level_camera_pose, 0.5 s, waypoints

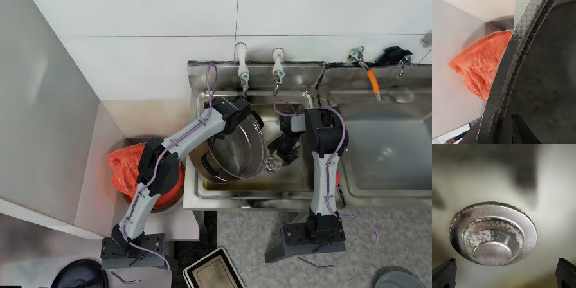R 265 1084 489, -13 98 -13, 67 -1 -74, 70. L -62 832 496, -46 79 40, 87 48 5, 15. Camera 1137, -1 89 46, 100 1 0
R566771372487598487567499426070 L485708374454579540587548505015

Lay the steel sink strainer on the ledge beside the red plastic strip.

R565772374488598487563498422070 L485708374454579540587548505000
